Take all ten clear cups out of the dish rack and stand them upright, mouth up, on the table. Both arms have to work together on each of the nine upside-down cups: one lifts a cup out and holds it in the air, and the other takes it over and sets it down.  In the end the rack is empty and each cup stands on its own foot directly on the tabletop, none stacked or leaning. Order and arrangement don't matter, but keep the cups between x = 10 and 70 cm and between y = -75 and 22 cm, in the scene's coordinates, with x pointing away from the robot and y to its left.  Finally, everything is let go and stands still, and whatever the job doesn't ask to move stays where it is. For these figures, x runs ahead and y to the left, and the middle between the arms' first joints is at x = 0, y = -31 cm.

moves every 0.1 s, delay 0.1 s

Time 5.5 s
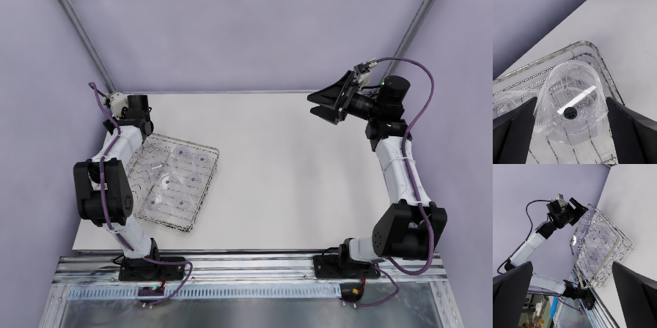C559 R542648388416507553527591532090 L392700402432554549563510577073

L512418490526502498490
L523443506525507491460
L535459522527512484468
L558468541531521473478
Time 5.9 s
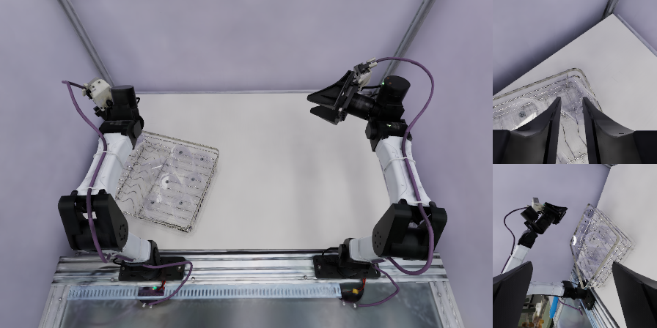C559 R542648388416507553527591532090 L394676400434540564564486575000

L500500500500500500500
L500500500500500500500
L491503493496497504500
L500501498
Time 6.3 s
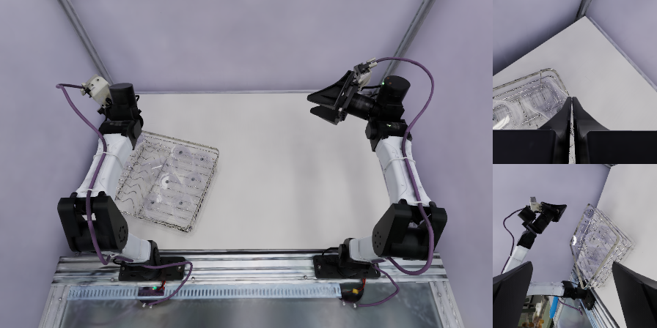C559 R542648388416507553527591532090 L397675404440539570566476571000

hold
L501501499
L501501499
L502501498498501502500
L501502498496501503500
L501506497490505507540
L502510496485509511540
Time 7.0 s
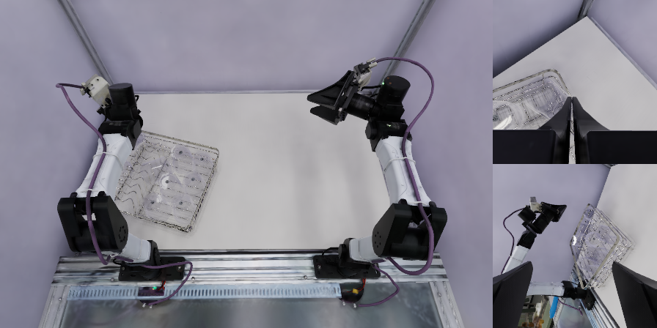C559 R542648388416507553527591532090 L397675403440539569567478571003

L502514495476516517540
L503517495469521521540
L503518495465527524540
L504514496463530525535
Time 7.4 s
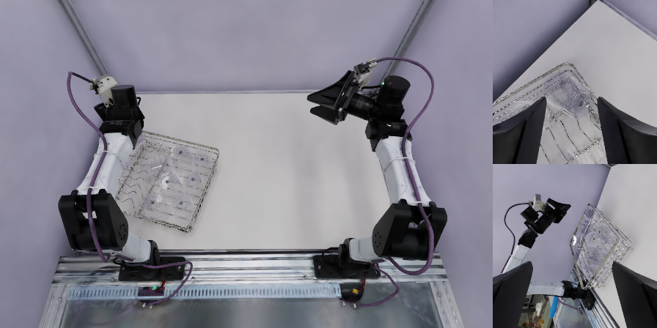C559 R542648388416507553527591532090 L396680401441546567577504564066

L504509497464533525513
L503506497465534525507
L503506497465536524500
L503507497465537524500
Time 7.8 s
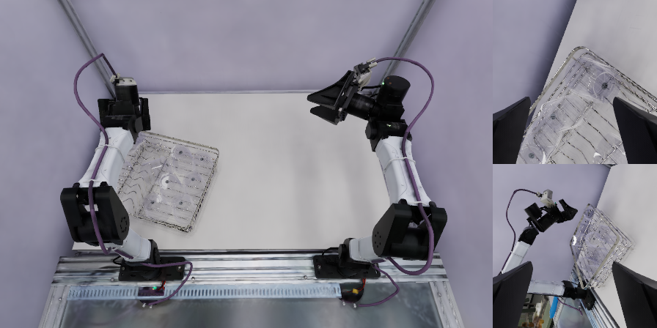C559 R542648388416507553527591532090 L396686399449558564585544527089

L503506499466539523500
L503505500467539522500
L504504501468541521500
L504503502469541520500
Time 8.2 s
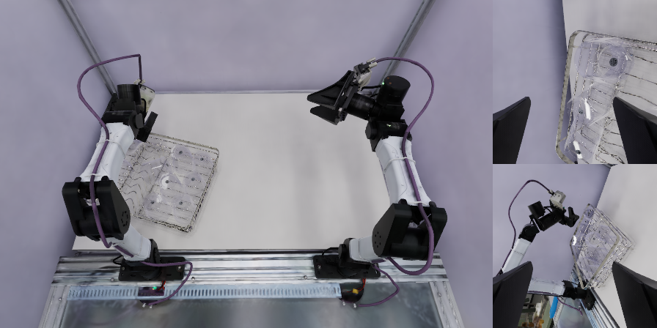C559 R542648388416507553527591532090 L397689398458569559575563480089

L505504502470542519500
L506505503471542517500
L507507504474539514500
L508509504477535511500
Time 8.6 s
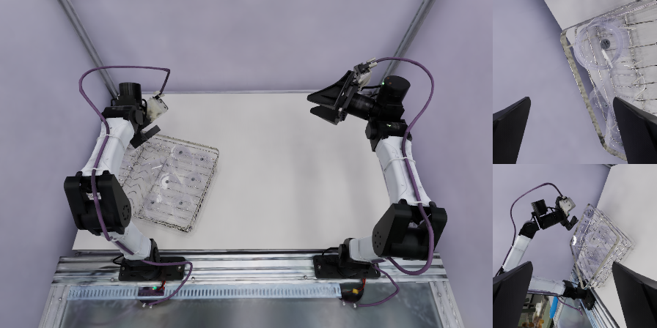C559 R542648388416507553527591532090 L397692398466578552548562438089

L507513505482526507500
L506517505485518504500
L505516505490511501500
L504514505493507499500
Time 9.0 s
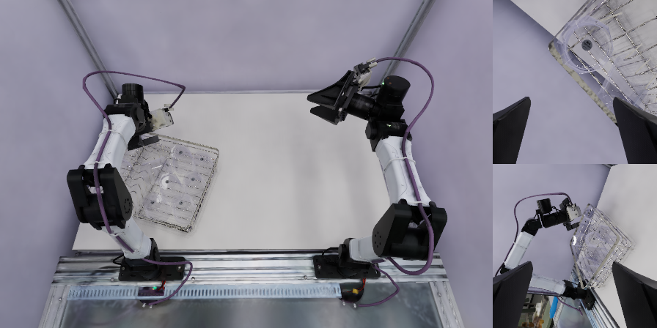C559 R542648388416507553527591532090 L397697398470584545530553420089

L504507504496504498500
L504503503498502498500
L504500502498501498500
L504498502
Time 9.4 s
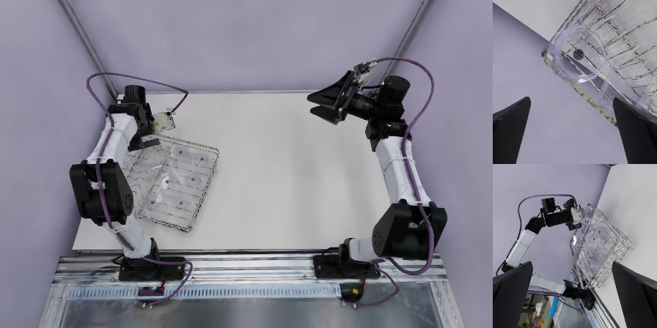C559 R542648388416507553527591532090 L398700399471586543528550418089

L504498502499501497500
L504497503500501497500
L504498502
L502499501
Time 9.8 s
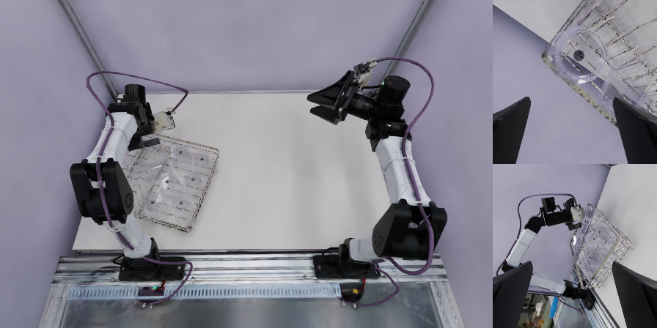C559 R542648388416507553527591532090 L398699399472586542528550418089

hold
hold
hold
hold
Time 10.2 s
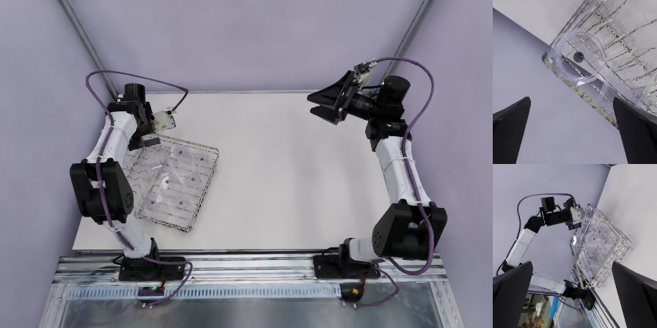C559 R542648388416507553527591532090 L399699399473587542528549417089

hold
L499501501
L499502502
L498510505498500500500
L497517509496500500500
L495527514494499500500
L495534516492499500500
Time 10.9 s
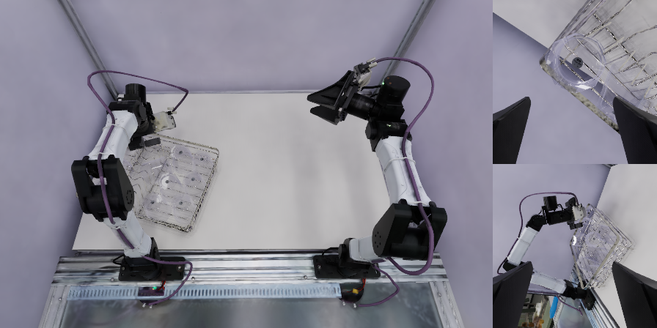C559 R542648388416507553527591532090 L398704401473588539529546416089

L495533514493499500500
L495530511493499500500
L496518506496499500500
L497508505
